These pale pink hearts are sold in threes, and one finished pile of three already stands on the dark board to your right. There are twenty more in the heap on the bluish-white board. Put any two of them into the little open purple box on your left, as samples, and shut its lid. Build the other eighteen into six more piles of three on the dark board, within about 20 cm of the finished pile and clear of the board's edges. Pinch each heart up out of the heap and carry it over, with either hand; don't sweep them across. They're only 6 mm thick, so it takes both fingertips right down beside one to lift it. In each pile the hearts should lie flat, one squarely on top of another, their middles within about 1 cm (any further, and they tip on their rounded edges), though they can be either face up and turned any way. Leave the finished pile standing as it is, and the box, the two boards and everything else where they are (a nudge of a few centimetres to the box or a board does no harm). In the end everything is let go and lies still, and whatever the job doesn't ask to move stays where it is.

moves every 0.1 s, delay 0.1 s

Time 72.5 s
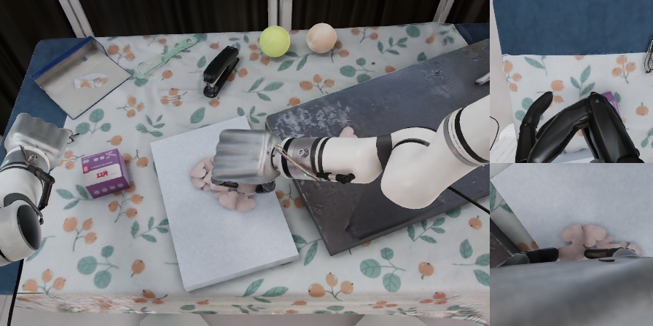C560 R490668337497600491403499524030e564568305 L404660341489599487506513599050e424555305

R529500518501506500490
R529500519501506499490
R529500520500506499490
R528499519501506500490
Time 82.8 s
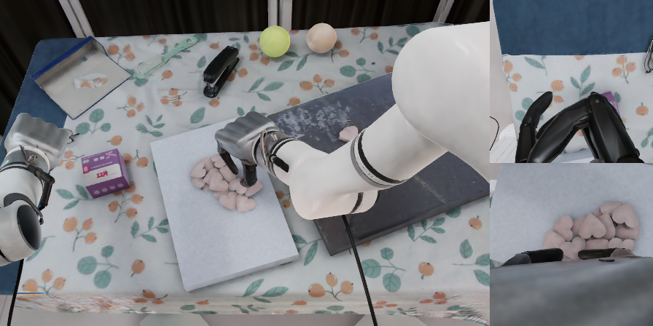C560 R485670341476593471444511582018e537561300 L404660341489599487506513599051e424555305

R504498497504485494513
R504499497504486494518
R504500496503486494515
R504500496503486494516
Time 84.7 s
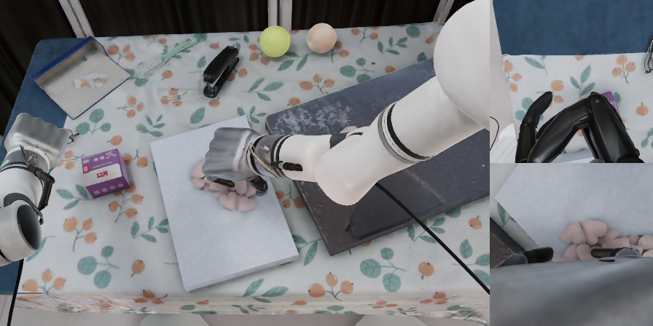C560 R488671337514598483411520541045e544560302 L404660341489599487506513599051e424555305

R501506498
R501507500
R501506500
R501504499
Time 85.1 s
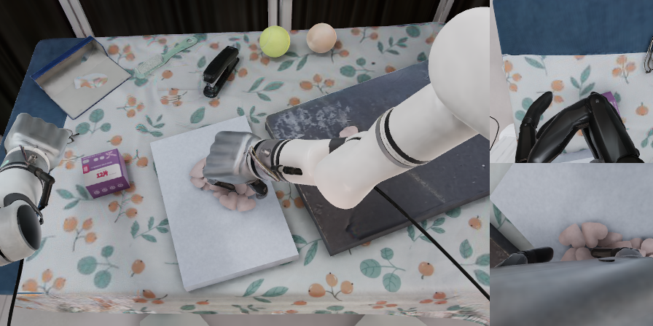C560 R488673337514597482411520541045e544562302 L404660341489599487506513599051e424555305

R501504499
R500503497
R499502494
R498501492
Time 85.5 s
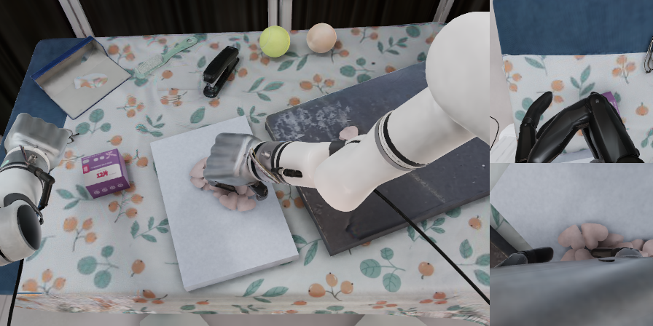C560 R488674336514597482411520541045e544563302 L404660341489599487506513599051e424555305

R499501494
R499502495
R499504494
R499505492
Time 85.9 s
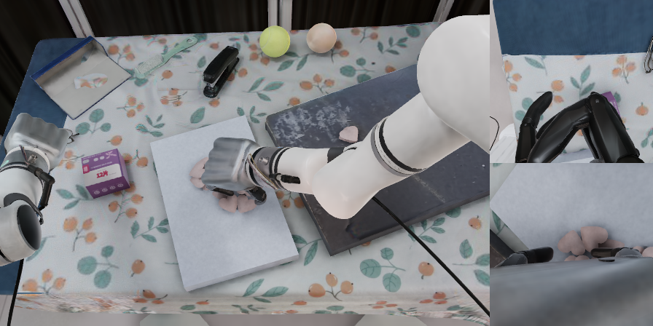C560 R487674334513598483411520541045e542562302 L404660341489599487506513599051e424555305

R500504493
R500504491
R499504489
R499503489
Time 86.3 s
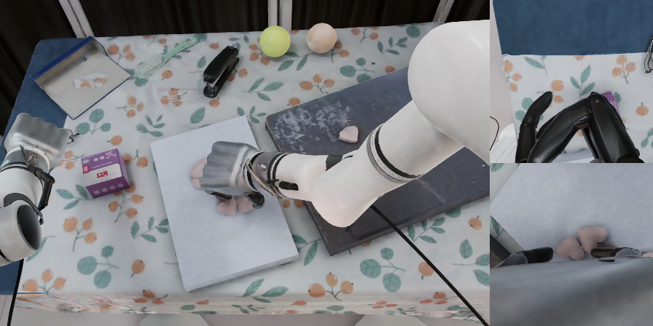C560 R486675333513598483411519541045e541562302 L404660341489599487506513599051e424555305

R499500492499498500500
R499497495500497501500
R499495497500497502500
R498493499501497503500
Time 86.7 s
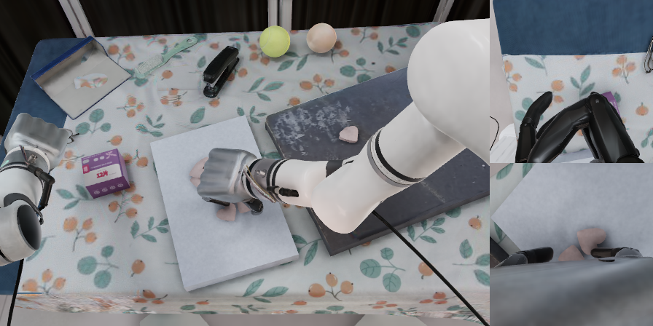C560 R485674330513598483410519538045e541562302 L404660341489599487506513599051e424555305

R499494500501497503500
R497496499500496503500
R494497498501495504500
R493498498501494504500
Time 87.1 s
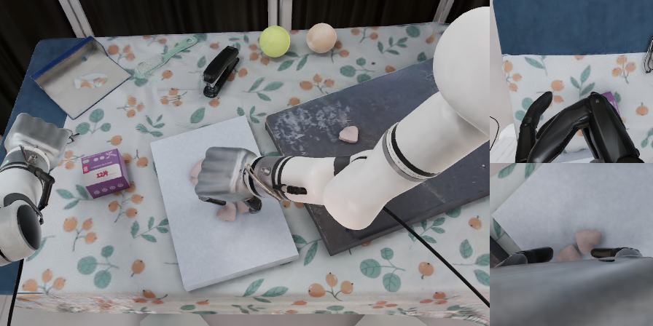C560 R484672329509598485407514533045e546563303 L404660341489599487506513599051e424555305

R494498498501493504500
R495499498501493504500
R497499499501497502500
R496500499501497502500
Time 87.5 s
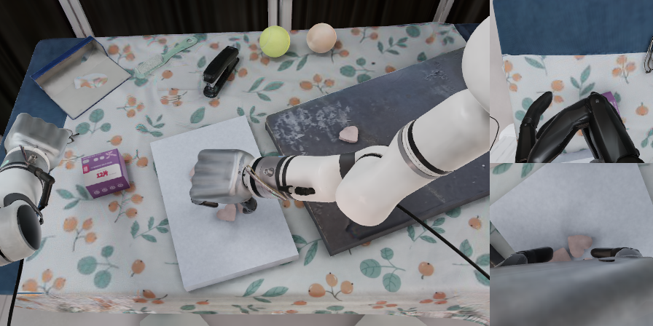C560 R482671329505599487404508525045e552567305 L404660341489599487506513599051e424555305

R494500497500494504500
R494501497501493504500
R495501498502493504500
R493501496501494504500
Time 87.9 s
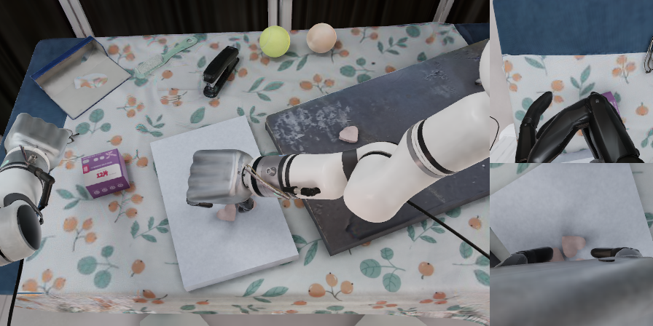C560 R479671329501599489402503518045e556570305 L404660341489599487506513599051e424555305

R497501498501496502500
R498501498
hold
hold
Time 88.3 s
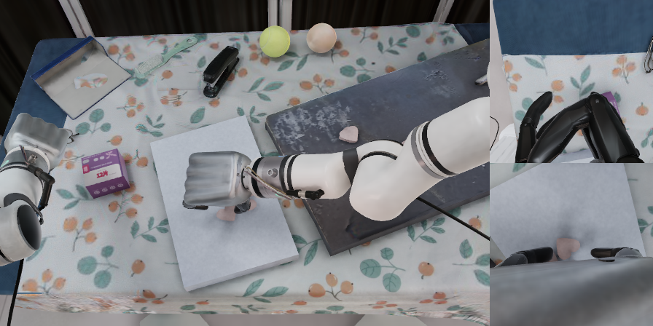C560 R478671328499600490401500513045e558573305 L404660341489599487506513599051e424555305

hold
R501503499498502500496
R502506500498504500500
R502506501498504500500
R501506500497504501500
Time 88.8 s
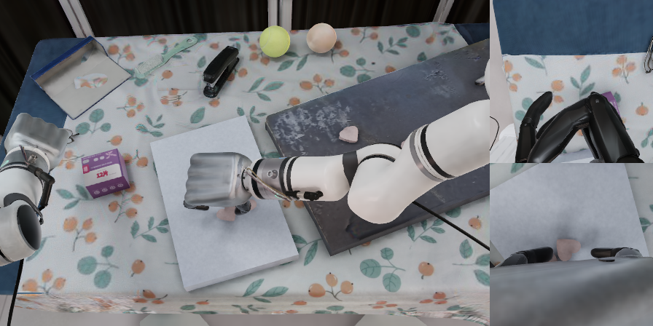C560 R478672328498599489401500516045e558574305 L404660341489599487506513599051e424555305

R502507500498504501500
R502506500498503500500
R501506500498503500500
R501507501499503500500
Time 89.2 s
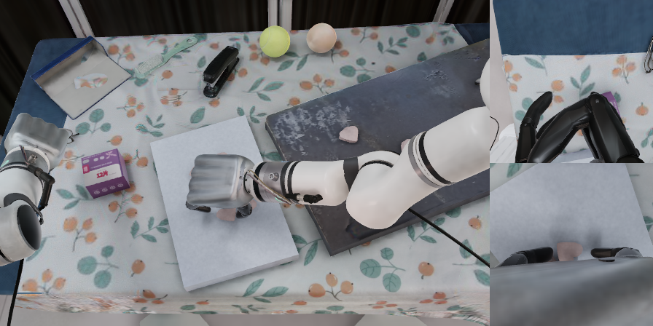C560 R478675328497599486402500521045e558576305 L404660341489599487506513599051e424555305

R501506499
R501505500
R501504501
R501504500
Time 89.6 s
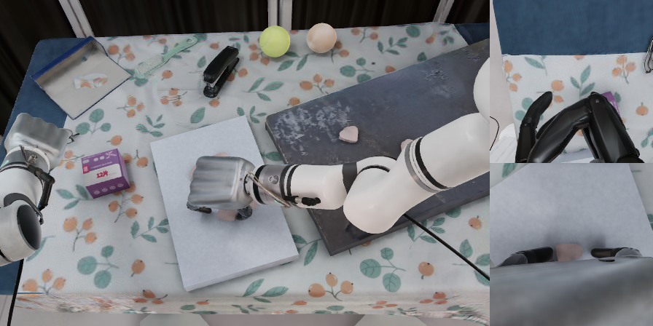C560 R478677328496599485403500523045e558578305 L404660341489599487506513599051e424555305

R501504499
R500504499
R501504500
R501504499
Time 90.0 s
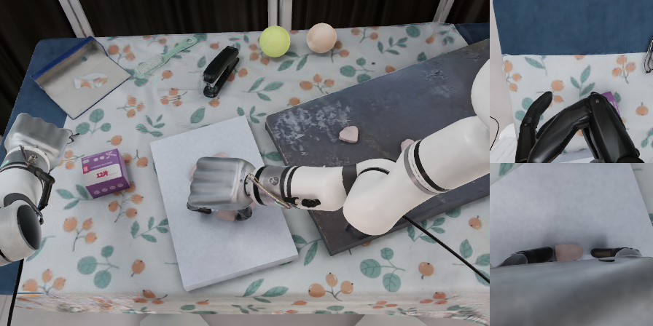C560 R478677329496599486403499523045e557579305 L404660341489599487506513599051e424555305

R500500500
R500500500500500500500
hold
hold
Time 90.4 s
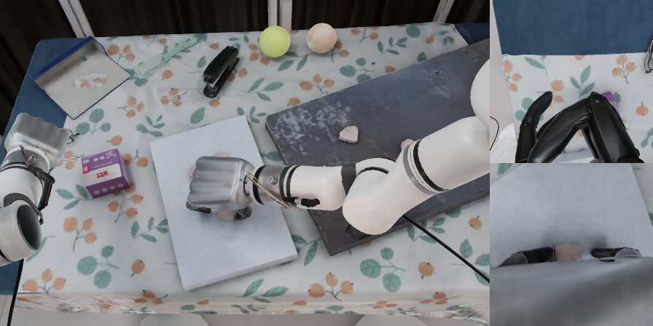C560 R478677329496599486403499523045e557579305 L404660341489599487506513599051e424555305

R500501499500500500485
R500502499500500500485
R500502500500500500482
R501501501500500500488
R501501500500500500491
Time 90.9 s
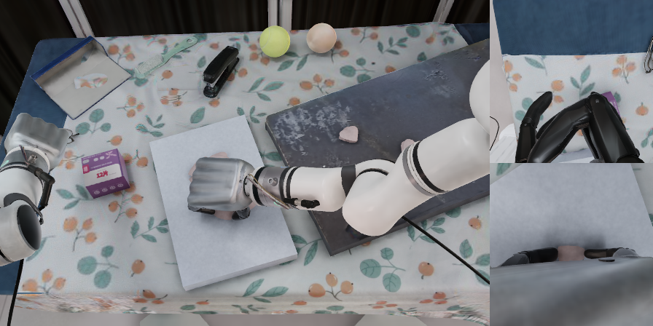C560 R478678329496599486403499523031e557579305 L404660341489599487506513599051e424555305

R501501500500500500491
R500500500500500500492
R500497500
R500493500
R500483501
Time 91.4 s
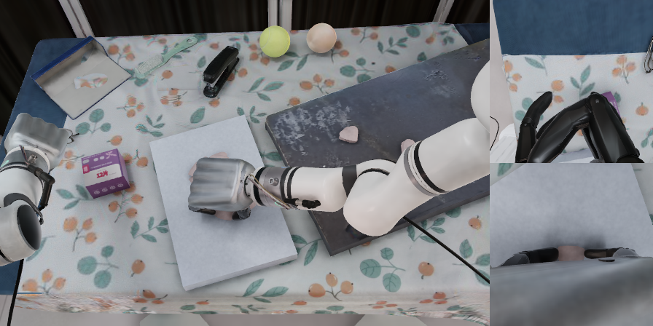C560 R478677328496599485403499523030e558578305 L404660341489599487506513599051e424555305

R500474502
R498481503
R498493502
hold
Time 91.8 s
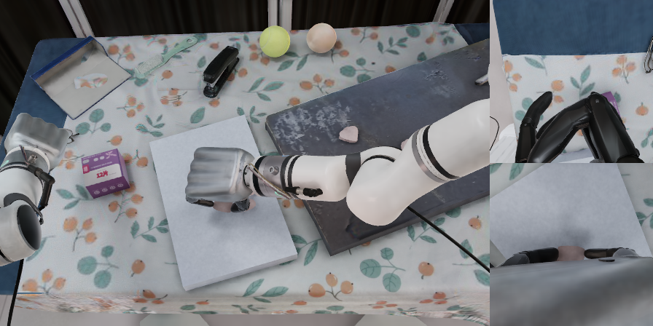C560 R478671329495599486403499523030e559573305 L404660341489599487506513599051e424555305

hold
R510495507500502500490
R520492513501504500490
R528493520501505499490
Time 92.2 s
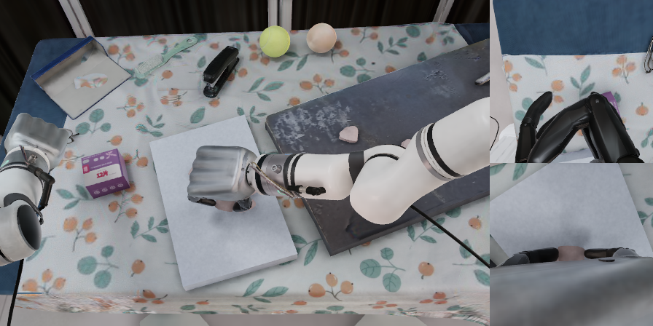C560 R481670330495599486403499524030e560572305 L404660341489599487506513599051e424555305

R529495520501505499490
R530497521502505499490
R529499519501505500490
R529499519501505500490
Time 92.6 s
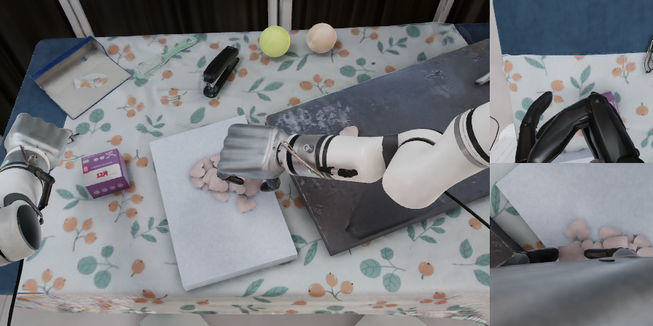C560 R492668338495599487405500531030e568569305 L404660341489599487506513599051e424555305

R530500521501505499490
R530500521501505499490
R531500520502504499490
R531500520501505499490
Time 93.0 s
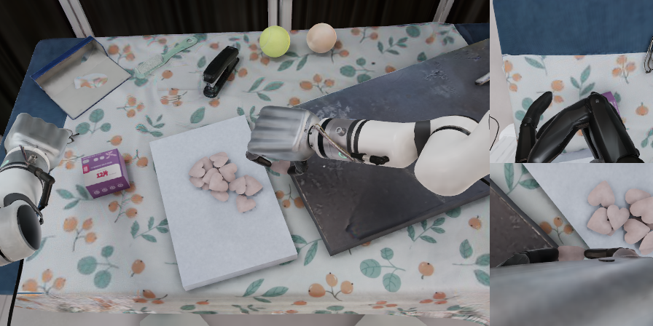C560 R504668345495599488408500538030e575569303 L404660341489599487506513599051e424555305

R530499520501505499490
R530499520502504499490
R530500520502504499490
R530500520501505499490
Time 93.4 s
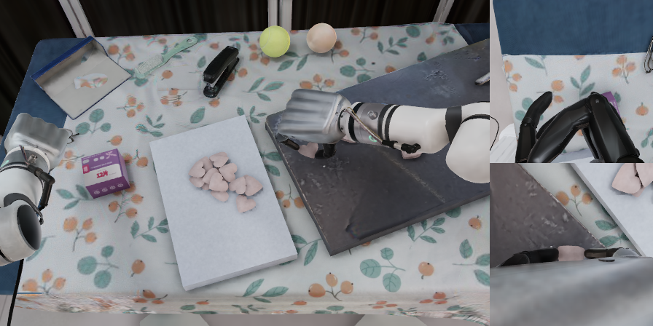C560 R516668353495599489410500545030e580568302 L404660341489599487506513599051e424555305

R529499519501505499490
R527501518502503499490
R523503515
R518504511501501499490
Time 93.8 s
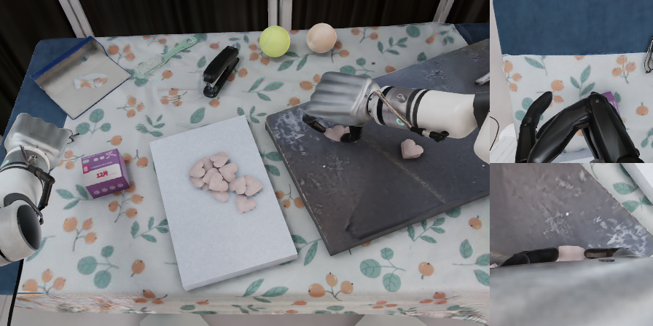C560 R528668361495599491414500550030e582569301 L404660341489599487506513599051e424555305

R513507507
R509509505
R507509502
R505507502
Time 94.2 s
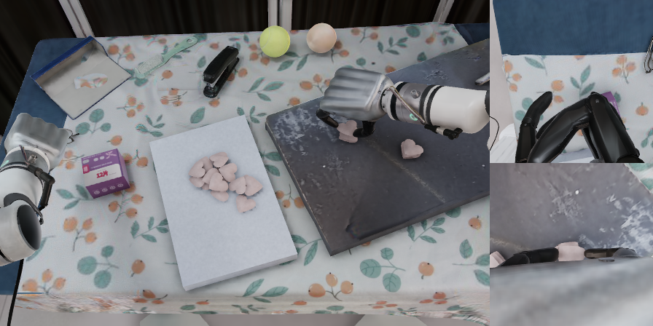C560 R533670364496600492414500551030e582572301 L404660341489599487506513599051e424555305

R504505502
R503506501
R502507500
R501507499
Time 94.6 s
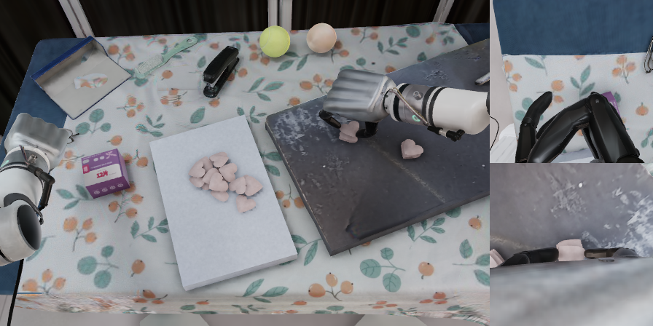C560 R535673365496600492414500551030e582574301 L404660341489599487506513599051e424555305

R500504499499500500514
R500502499499500500507
hold
hold
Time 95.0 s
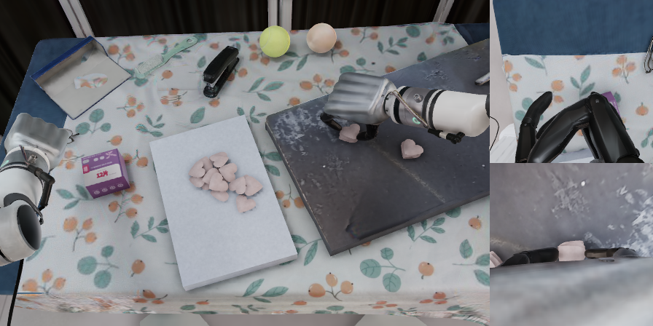C560 R535674365496600491414501551031e582576301 L404660341489599487506513599051e424555305

hold
hold
R500499500500500500522
R500498500500500500522
R500498500500500500512
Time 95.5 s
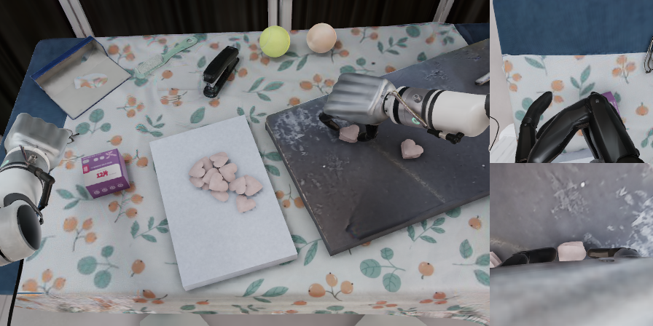C560 R535674365496600491414501551040e582576301 L404660341489599487506513599051e424555305

R501499501501500500505
hold
hold
hold
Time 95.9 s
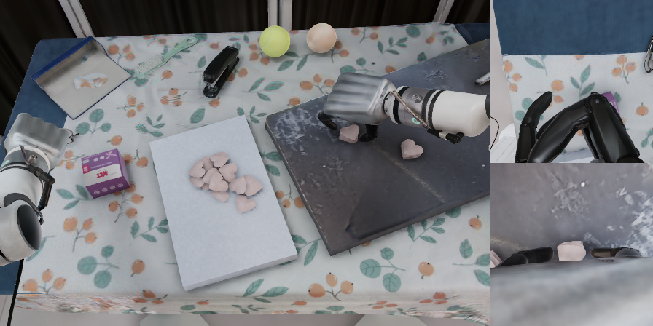C560 R535674365496600492414501551044e582575301 L404660341489599487506513599051e424555305

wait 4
R499490500500498500500
R499481499500497500500
R491478495502492500500
R483481488502488499500
R476490483502486499500
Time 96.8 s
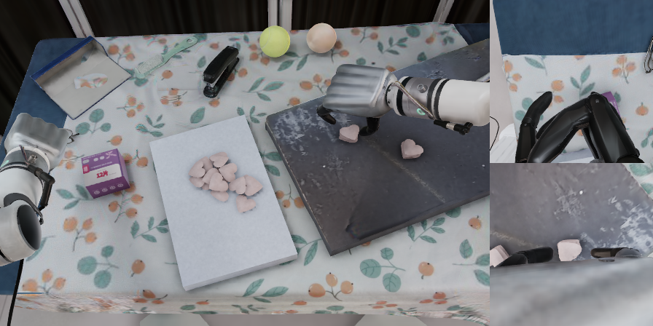C560 R533667363496600492410500545044e581570301 L404660341489599487506513599051e424555305

R473496483502487500500
R472502479501487499496
R471504478501486499500
R472504479501486500500
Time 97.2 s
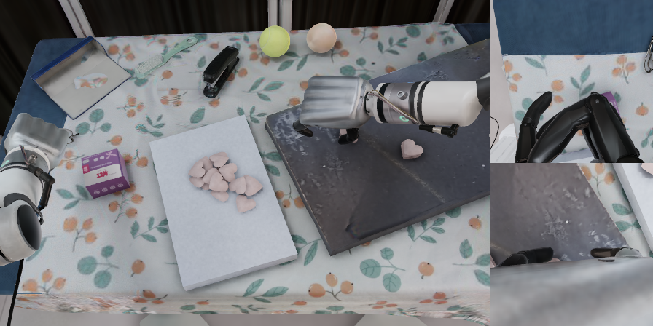C560 R522665356497600494404499527044e578568303 L404660341489599487506513599051e424555305

R472504480502486500500
R472504480502487499500
R472504479502487499500
R472504479502486499500
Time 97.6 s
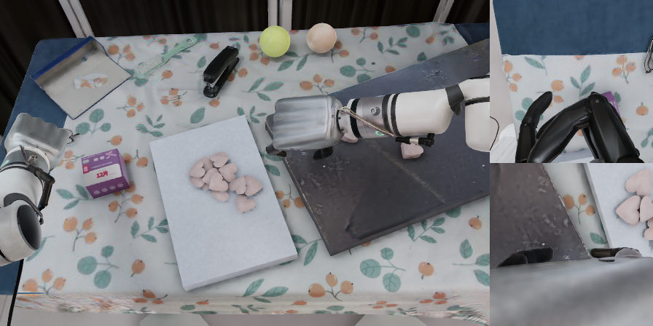C560 R510666348498600496400499509044e572570304 L404660341489599487506513599051e424555305

R472504479501486499500
R472504480501486500500
R474504481502487500500
R484503487501492499500
